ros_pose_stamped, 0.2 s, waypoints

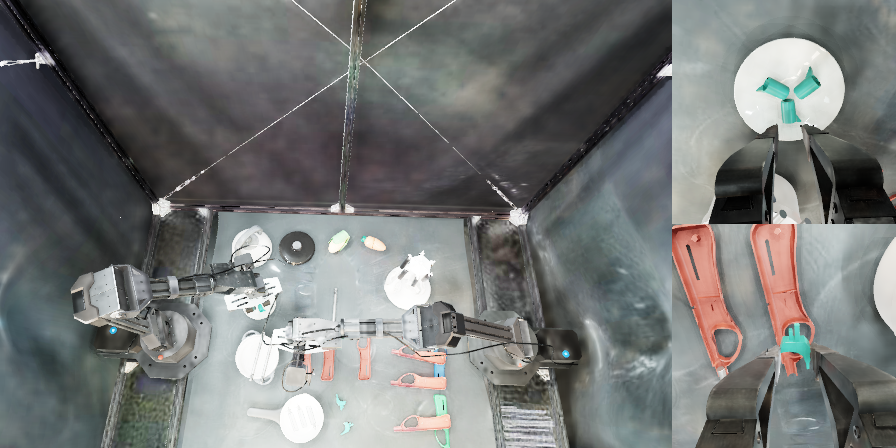R -9 102 54, 0 0 -100, 6 100 0, 21. L 96 235 53, 0 1 -100, 39 -92 -1, 17. Camera -206 45 1264, 42 -2 -91, 2 -100 3
right_pose: {position: {x: -0.0087, y: 0.1019, z: 0.0541}, orientation: {x: 0.032, y: 0.999, z: -0.002, w: 0.001}}
right_gripper: {position: 0.0214}
left_pose: {position: {x: 0.0963, y: 0.2345, z: 0.0526}, orientation: {x: -0.980, y: -0.197, z: -0.001, w: 0.003}}
left_gripper: {position: 0.0173}

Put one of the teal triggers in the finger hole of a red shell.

right_pose: {position: {x: -0.0011, y: 0.1013, z: 0.0298}, orientation: {x: 0.031, y: 1.000, z: 0.000, w: 0.002}}
right_gripper: {position: 0.0108}
left_pose: {position: {x: 0.0958, y: 0.2353, z: 0.0258}, orientation: {x: -0.978, y: -0.210, z: 0.003, w: 0.004}}
left_gripper: {position: 0.0181}
